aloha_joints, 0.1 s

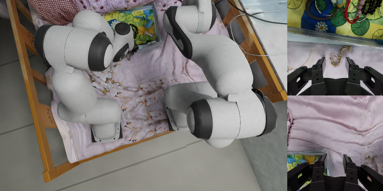R joints -3 -34 -2 -159 -1 125 43, 340 -249 274, 0 0 -100, -100 4 0, 34. L joints -12 14 -12 -157 19 170 -95, 341 41 41, 0 1 -100, 15 -99 -1, 42. Camera -102 9 1214, 15 -2 -99, -14 -99 0
[-0.202, 0.244, -0.209, -2.733, 0.329, 2.964, -1.666, 0.49, -0.060, -0.590, -0.030, -2.777, -0.018, 2.184, 0.753, 0.40]

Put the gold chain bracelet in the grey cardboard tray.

[-0.236, 0.289, -0.168, -2.724, 0.359, 2.997, -1.697, 0.49, -0.060, -0.590, -0.030, -2.777, -0.018, 2.184, 0.753, 0.40]
